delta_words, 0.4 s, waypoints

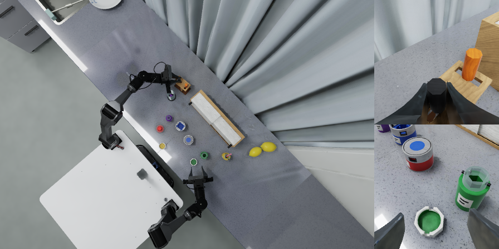R 56 1203 -143, -7 55 83, 100 -1 9, 56. L -50 1186 389, 90 44 8, 9 -1 -100, 16. Camera 1299, 0 100 10, 100 0 0

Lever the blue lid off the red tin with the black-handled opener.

R right 0 close 1 L right 3 up 28 near 9 cw 1 close 15
